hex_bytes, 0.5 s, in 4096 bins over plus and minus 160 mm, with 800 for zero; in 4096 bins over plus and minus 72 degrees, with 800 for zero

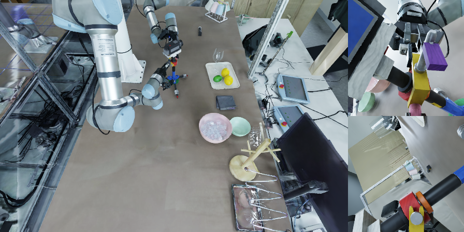R -38 781 1002, 38 1 93, -54 82 21, 18. L 16 797 1075, 15 46 -87, -64 72 27, 16. Camera 1009, 0 82 58, 100 0 0

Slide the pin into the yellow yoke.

800800800800800800FFF8028007E58037FA800ACB
